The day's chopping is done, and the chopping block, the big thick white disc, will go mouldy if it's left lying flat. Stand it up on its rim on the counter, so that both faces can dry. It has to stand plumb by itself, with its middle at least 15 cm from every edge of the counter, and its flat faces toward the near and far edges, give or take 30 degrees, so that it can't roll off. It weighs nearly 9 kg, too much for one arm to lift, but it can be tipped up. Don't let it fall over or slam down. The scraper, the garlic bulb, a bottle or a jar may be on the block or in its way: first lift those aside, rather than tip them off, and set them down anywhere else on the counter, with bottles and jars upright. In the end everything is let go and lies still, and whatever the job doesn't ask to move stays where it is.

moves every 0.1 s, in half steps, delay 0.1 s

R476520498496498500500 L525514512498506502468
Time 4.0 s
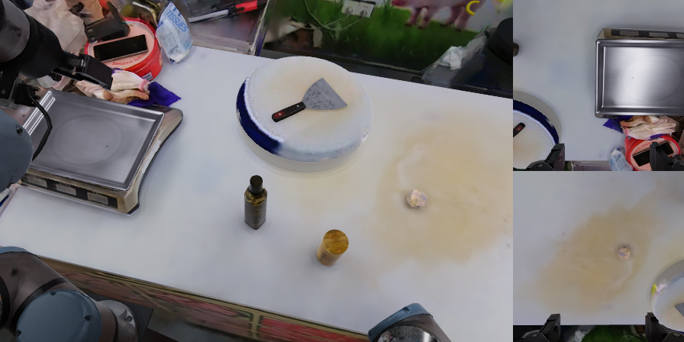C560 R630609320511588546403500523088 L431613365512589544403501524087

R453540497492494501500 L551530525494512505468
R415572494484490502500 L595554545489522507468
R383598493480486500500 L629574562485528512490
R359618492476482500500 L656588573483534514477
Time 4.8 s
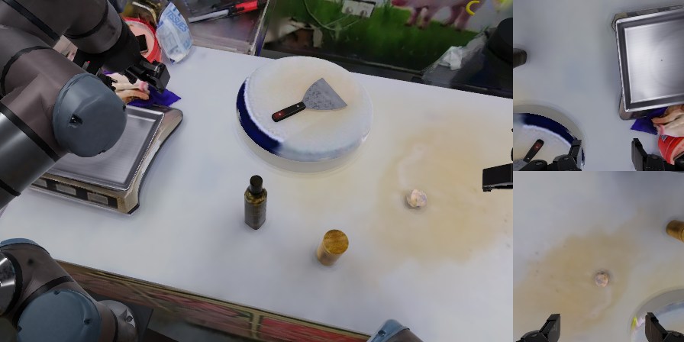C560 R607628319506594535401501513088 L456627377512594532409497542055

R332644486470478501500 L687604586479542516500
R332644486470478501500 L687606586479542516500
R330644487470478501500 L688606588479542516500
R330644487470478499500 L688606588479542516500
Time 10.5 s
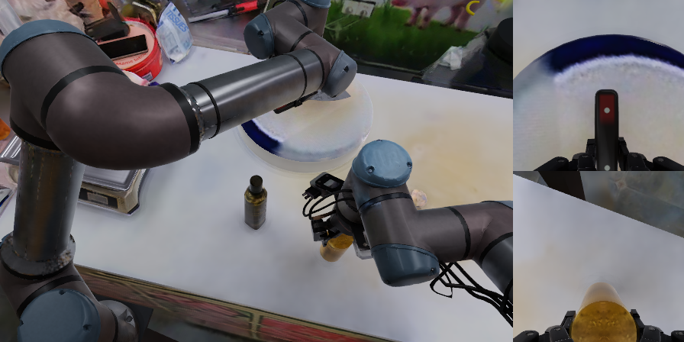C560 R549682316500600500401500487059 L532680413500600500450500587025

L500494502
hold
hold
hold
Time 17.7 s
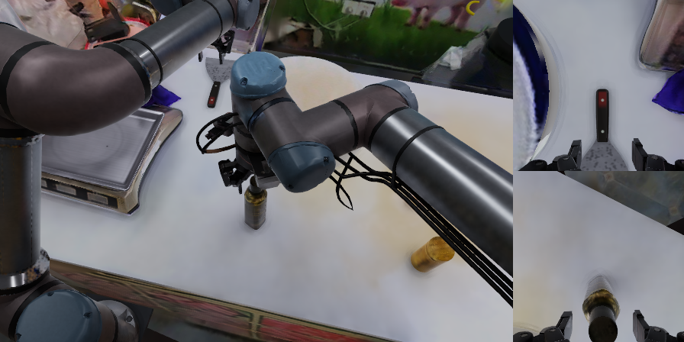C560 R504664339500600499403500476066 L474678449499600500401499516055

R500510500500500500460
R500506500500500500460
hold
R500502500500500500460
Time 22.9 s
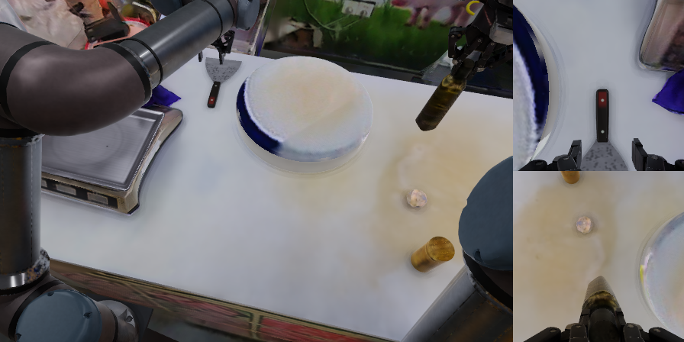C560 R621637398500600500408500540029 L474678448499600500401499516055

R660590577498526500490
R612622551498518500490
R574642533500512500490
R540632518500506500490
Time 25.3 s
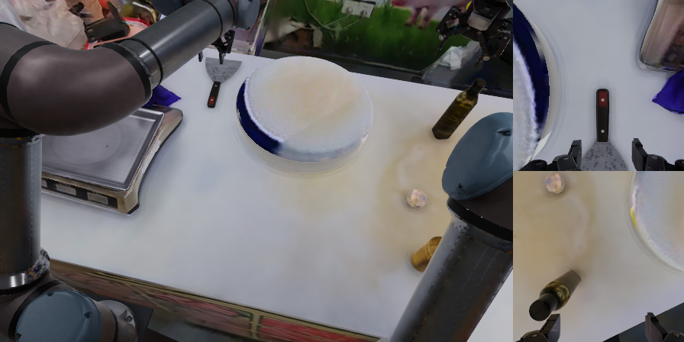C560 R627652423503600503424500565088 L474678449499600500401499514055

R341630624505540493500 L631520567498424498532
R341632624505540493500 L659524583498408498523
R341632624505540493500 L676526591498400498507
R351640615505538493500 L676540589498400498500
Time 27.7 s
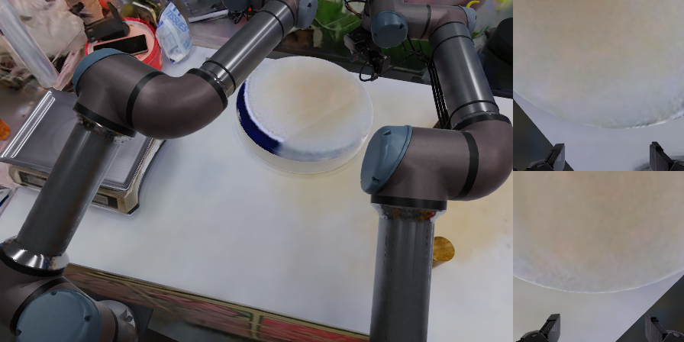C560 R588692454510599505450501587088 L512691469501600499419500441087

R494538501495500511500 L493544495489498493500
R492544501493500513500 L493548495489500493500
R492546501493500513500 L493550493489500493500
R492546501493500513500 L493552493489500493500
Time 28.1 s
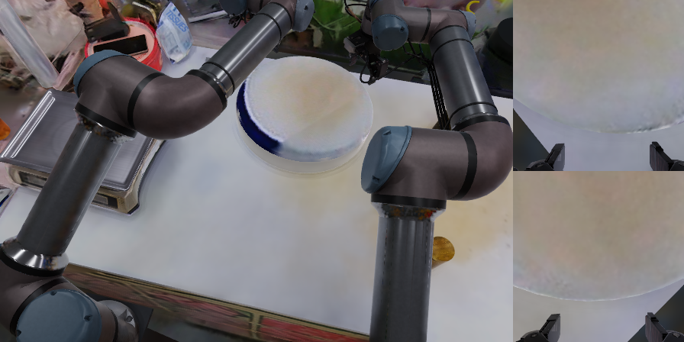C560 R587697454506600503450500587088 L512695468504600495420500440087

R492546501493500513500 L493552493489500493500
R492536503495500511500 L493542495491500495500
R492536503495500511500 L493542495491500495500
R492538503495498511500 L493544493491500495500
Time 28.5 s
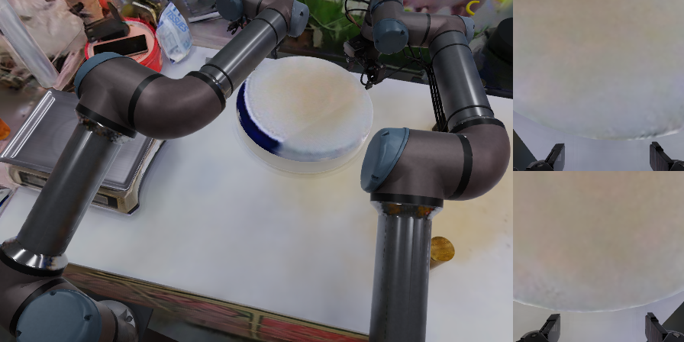C560 R586702454501600500450500587088 L512701468507599491420500440087

R492538503495498511500 L493544493491500495500
R494530497495498509500 L491534489493500495500
R495520490497500506500 L490524483
R494512484 L490516479
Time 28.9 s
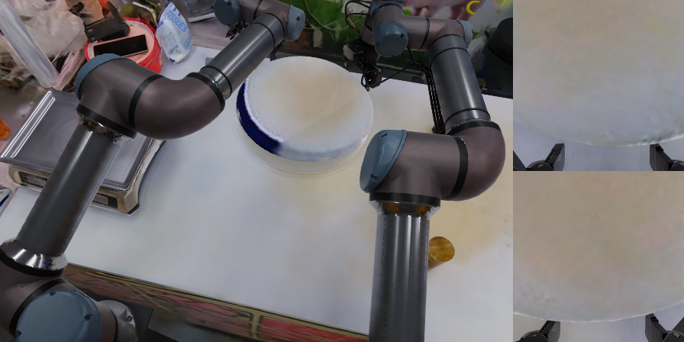C560 R585706454497600498449500586088 L511706467509599488420500441087

R494506482 L490504477
R494496482 L489496475
R494490482 L489496473
R492492479500500504500 L489494469
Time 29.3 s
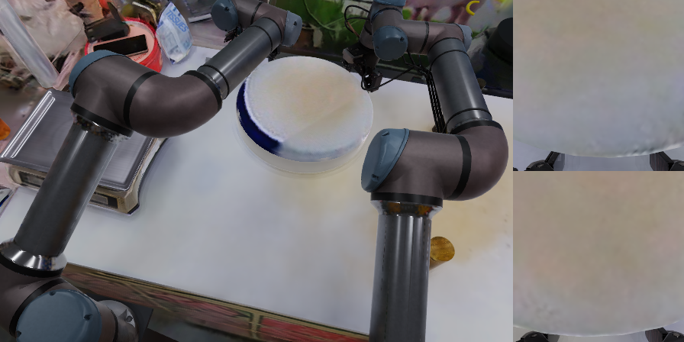C560 R584708451495600497450500586088 L510708464509599487420499441087

R492492477 L489494467
R489492471497500506500 L490494461
R487494465497500508500 L493496454
R484494461495500509500 L495496450
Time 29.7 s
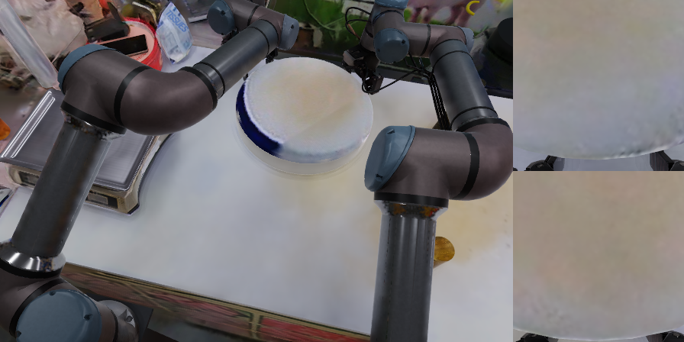C560 R584708449494600496450500586088 L508707461509599487420500440087

R482494458495500511500 L496498444
R477494454495500511500 L491498431
R475492446493500513500 L495496426
R472492444493498513500 L494496418
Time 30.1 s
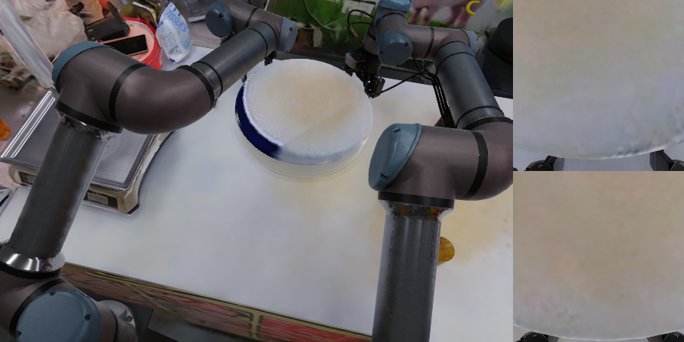C560 R584708445492600495450500587088 L506708458509599488420500440087

R474490444495498513500 L499496424
R473492432495500513500 L499496424
R467488435495500511500 L495496412
R467488435499500508500 L500494414
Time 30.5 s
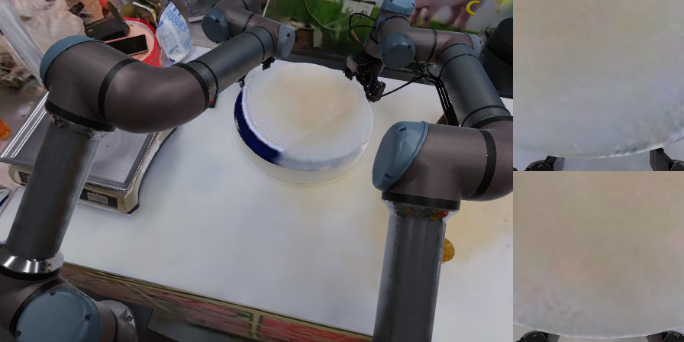C560 R583709441489599493450501587088 L505708454509599488420500440087

R470488437499500506500 L497494410
R474488440 L500494416
R473488428 L497494406
R473488434 L501494411
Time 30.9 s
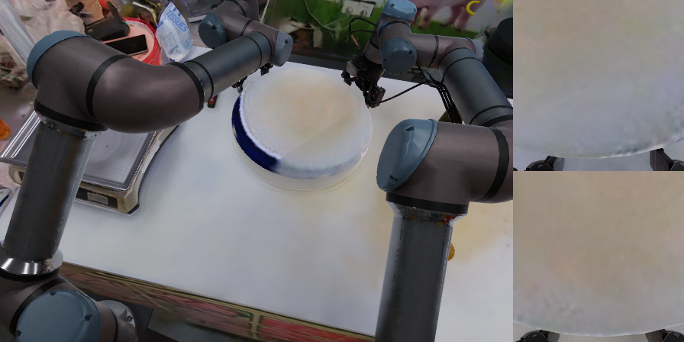C560 R581709435488599492450501587088 L504708448509599488420500440087

R474490444 L495494410
R477494452 L498494414
R479494454 L501496426
R479492446 L499496428
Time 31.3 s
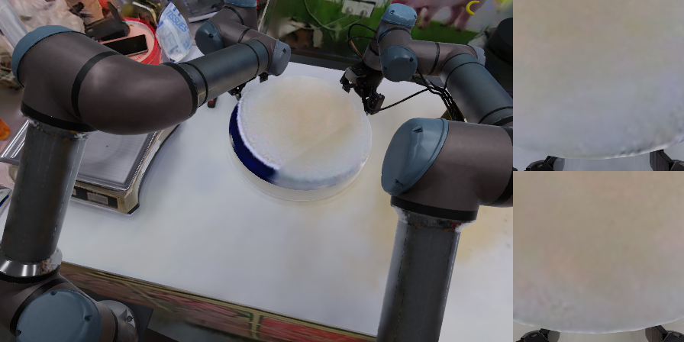C560 R579708429487599492450500587088 L503708440509599488420500440087

R476492444 L499496424
R475494446 L493496412
R477494450 L497494412
R478492440 L498494414
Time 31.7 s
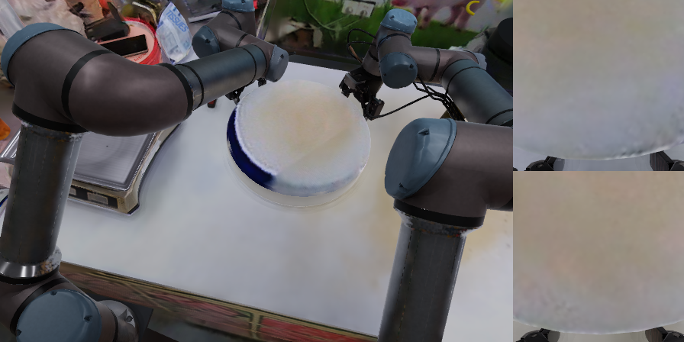C560 R578708424487599492450500587088 L501708436509599488420500440087

R476492444 L500496422
R477492448 L497494424
R477494448 L494494414
R476494438 L500494414
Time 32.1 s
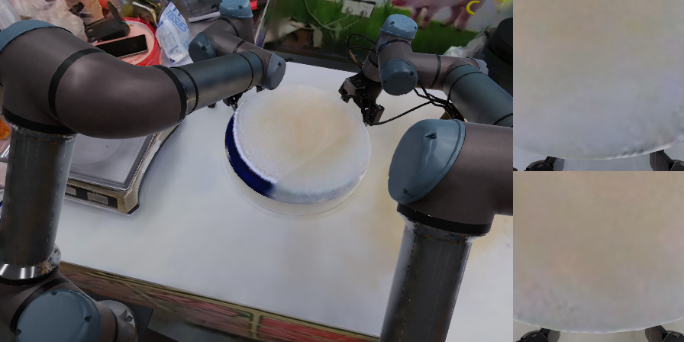C560 R577708419487599492450500587088 L500708431509599488420500440087

R474492438 L497494408
R475492446 L500494416
R479494450 L499496426
R481494452 L497496428
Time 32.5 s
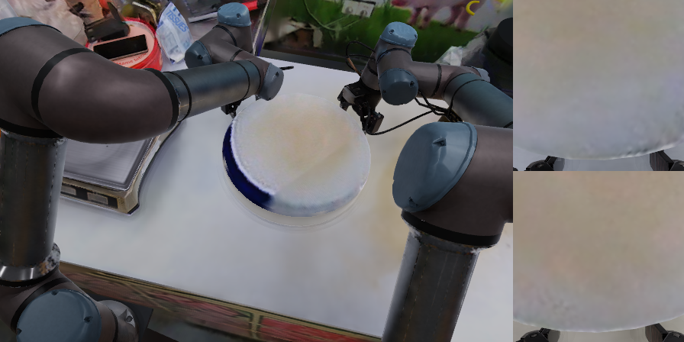C560 R575708411487599492450500587088 L499708423509599488420500440087

R479496452 L494494420
R481494448 L498494422
R479494446 L496494414
R478494444 L498494416
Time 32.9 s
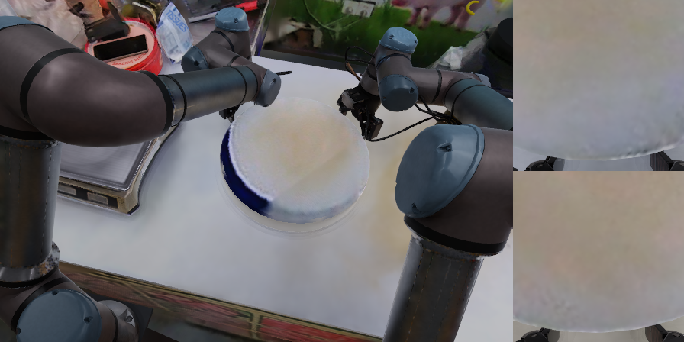C560 R574708408487599492450500587088 L498708419509599488420500440087

R477494432 L495494404
R475492434 L497494404
R474494440 L490494395
R478494444 L496494400
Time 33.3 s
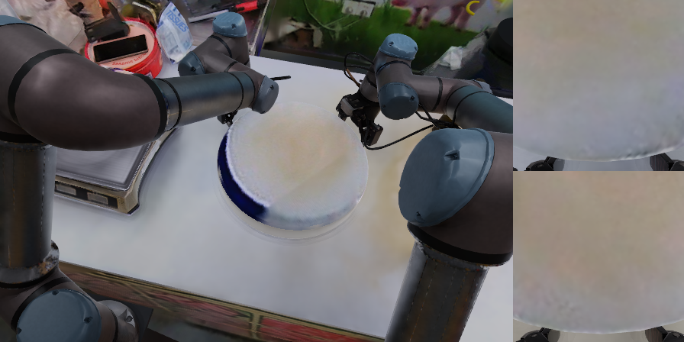C560 R573708402487599492450500587088 L497708414509599488420500440087

R478494436 L494494400
R476492438 L499496410
R476494442 L493494408
R478494442 L497496412
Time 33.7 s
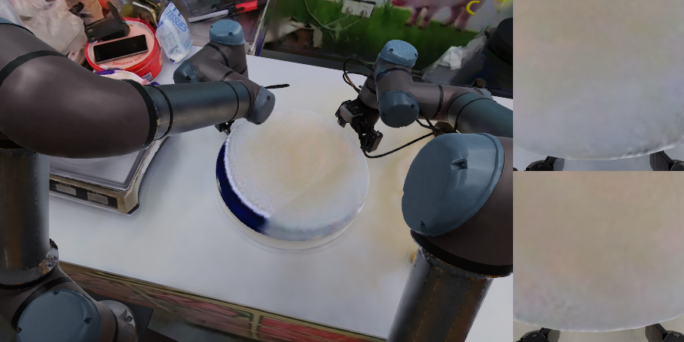C560 R572708396487599492450500587088 L496707407509599488420500440087

R478494442 L496496414
R476496444 L490496402
R478494442 L497496404
R478494442 L492496402
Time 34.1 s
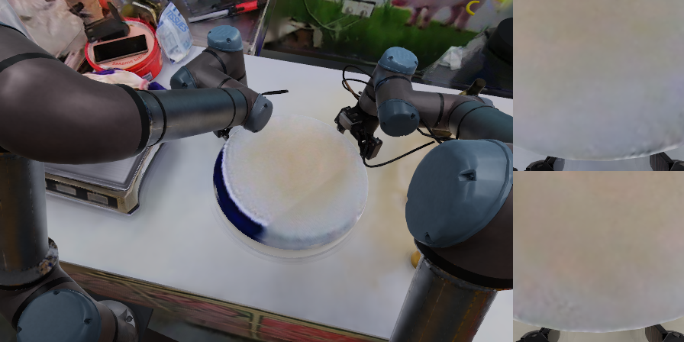C560 R570708390487599492450500587088 L495707402509599488420500440087

R481494450 L495496412
R483496451 L497496426
R482496441 L492496414
R480496444 L494498414
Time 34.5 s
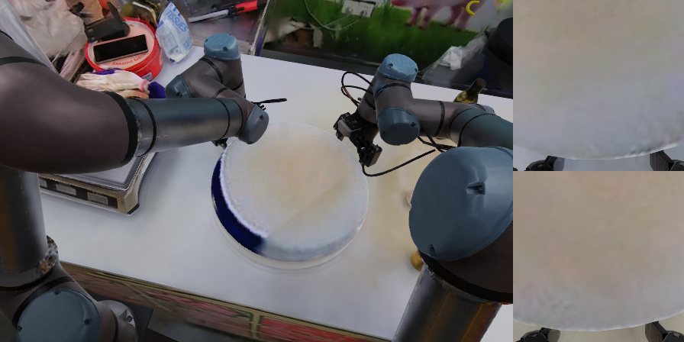C560 R569708385487599492450500587088 L494707396509599488420500440087

R476496444 L491496404
R478494438 L497498406
R476494436 L492496400
R475492432 L496498402
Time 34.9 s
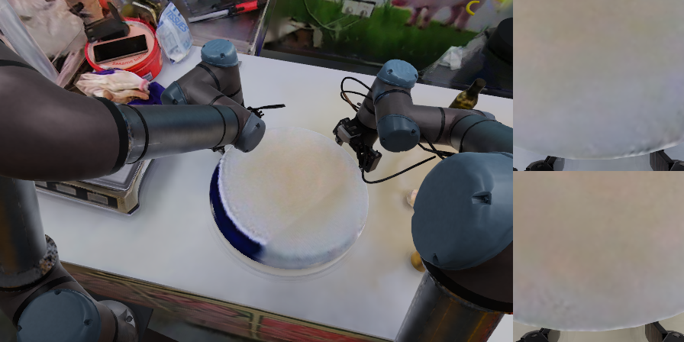C560 R568708381487599492450500587088 L492707391509599488420500440087

R473494434 L492496396
R476496444 L497498406
R481496448 L491498410
R478496440 L488498397
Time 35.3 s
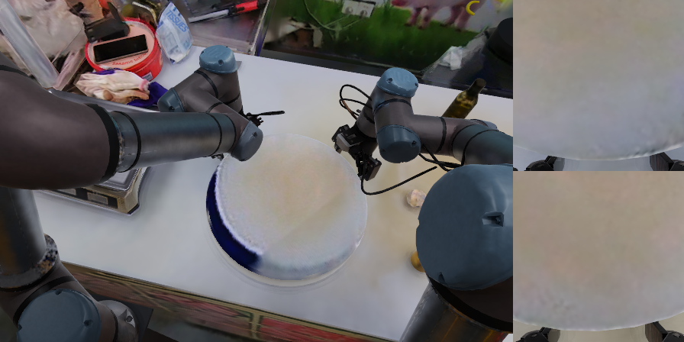C560 R567708374487599492450500587088 L492707385509599488420500440087

R476496442 L492498402
R479496448 L488496403
R477498448 L485496387
R478496442 L491496392
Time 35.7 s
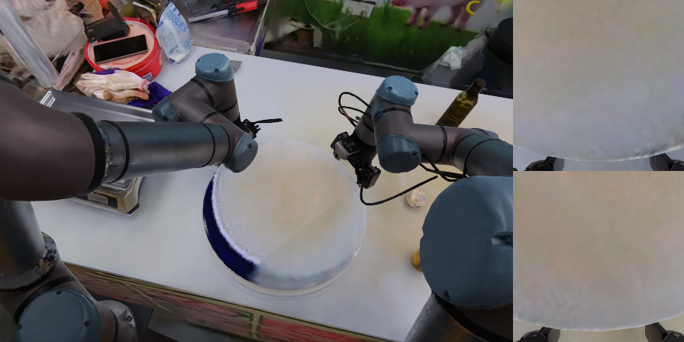C560 R565708369487599492450500587088 L490707380509599489420500440087

R476496442 L489496391
R479498448 L486496379
R483496453 L493496390
R483496447 L491496388
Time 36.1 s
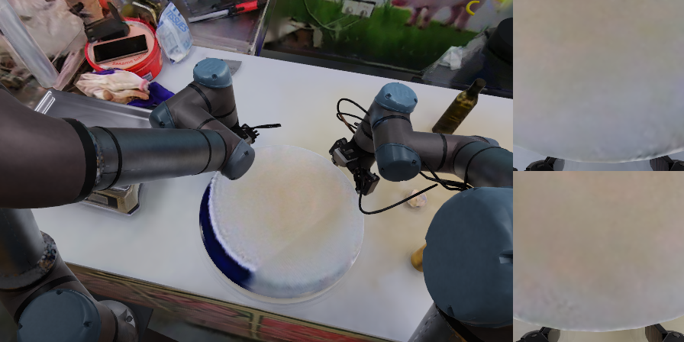C560 R564708364487599492450500587088 L489707376509599489420500439087

R482496456 L495498406
R482496462 L490498415
R481498466 L489498405
R480498464 L496498416
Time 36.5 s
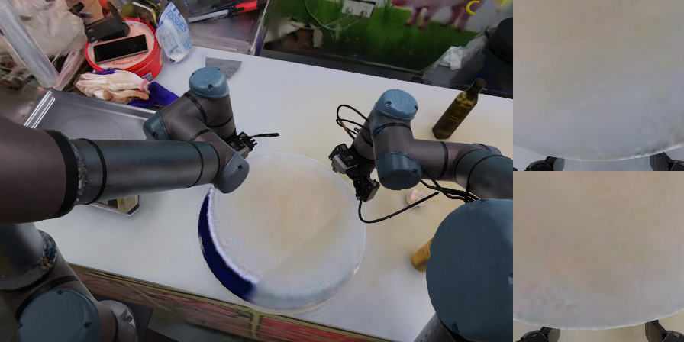C560 R563708360487599492450500587088 L488707370509599489420500440087

R481496470 L496498422
R486496475 L500498438
R490496481 L499498452
R488496477 L499498448
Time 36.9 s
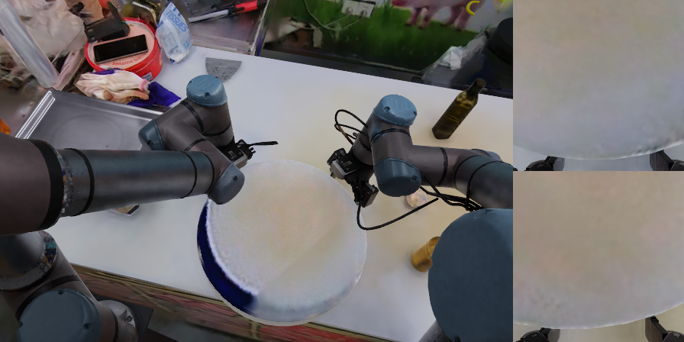C560 R562708356487599492450500587088 L487707364509599488420500440087

R488496481 L501498452
R488496485 L502498458
R491496489 L505498465
R493496489 L505498471
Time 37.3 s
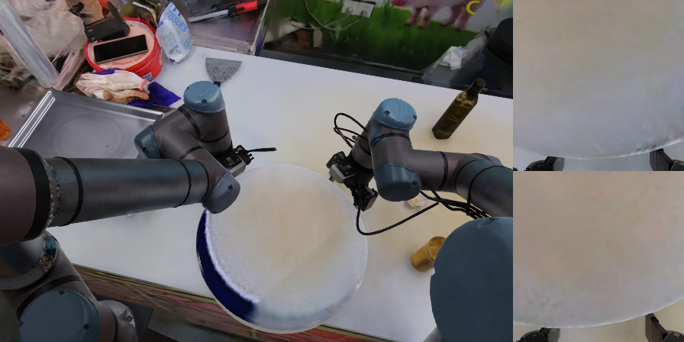C560 R561708354487599492450500587088 L486707360509599488420500440087

R493496487 L503498470
R491496489 L503498472
R491496491 L503498474
R489498491 L501498472
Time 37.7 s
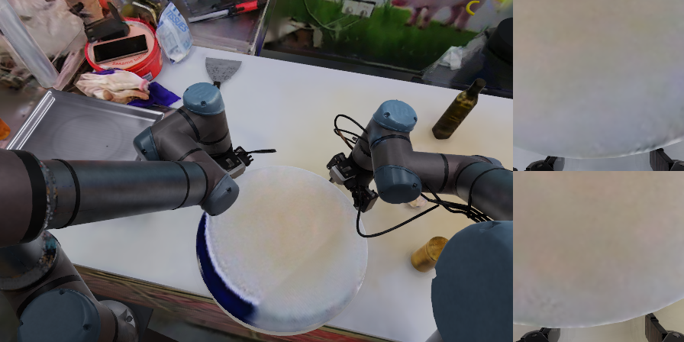C560 R561708353487599492450500587087 L486707359509599488420500440087

R489498493 L503498472
R491498495 L504498478
R493498495 L504498480
R493496493 L504498481
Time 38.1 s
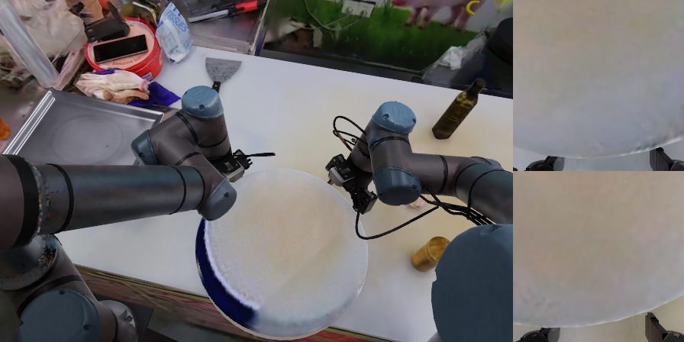C560 R560708352487599492450500587088 L486707357509599488420500440087

R493498491 L502498478
R493498493 L502498480
R493498495 L504498483
R494496497 L505498487
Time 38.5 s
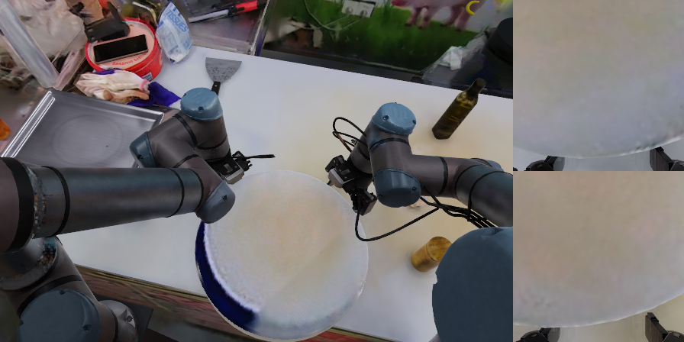C560 R560708351487599492450500587088 L485707356509599488420500440087

R496496498 L505498489
R496496498 L505498491
R500500500 L500500500500500500500
hold
R502500500 L498500502
R504500502
L496498504
R502498502 L496498504
L496498504
L498498504
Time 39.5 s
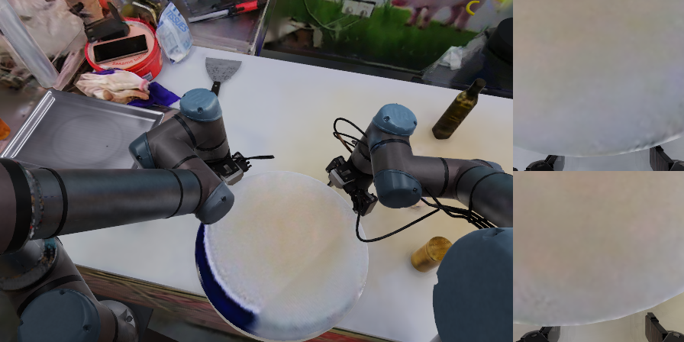C560 R560708351486599492450500587088 L485707355509599488420500440087

hold
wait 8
R504472504 L496470504
R509444507 L491438509
R519396514 L487384513502506502500
